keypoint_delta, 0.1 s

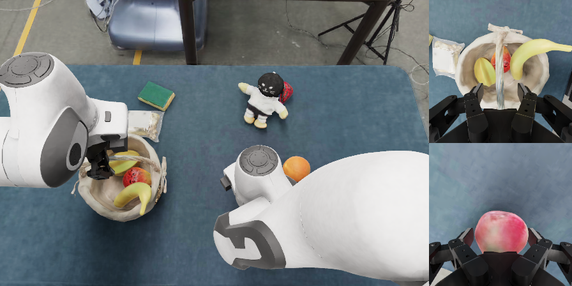R 99 821 147, 7 99 -12, 85 0 52, 85. L -245 640 246, 0 100 0, 12 0 -99, 55. Camera 859, 0 91 41, 100 1 0

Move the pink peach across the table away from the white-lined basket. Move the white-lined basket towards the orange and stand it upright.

R500498499499500500499501500 L501500500499500505500500496
